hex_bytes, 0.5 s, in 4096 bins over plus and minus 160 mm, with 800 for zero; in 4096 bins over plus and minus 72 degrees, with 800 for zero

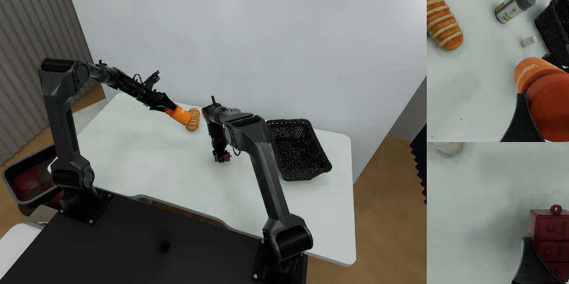R 38 796 699, 12 99 -1, 1 -1 -100, 36. L -166 631 800, 78 62 8, 57 -65 -51, 53. Camera 846, 0 72 70, 100 -1 0

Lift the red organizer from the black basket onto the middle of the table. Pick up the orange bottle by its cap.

7788008FF8038037FBB2083489C7E679089A811866
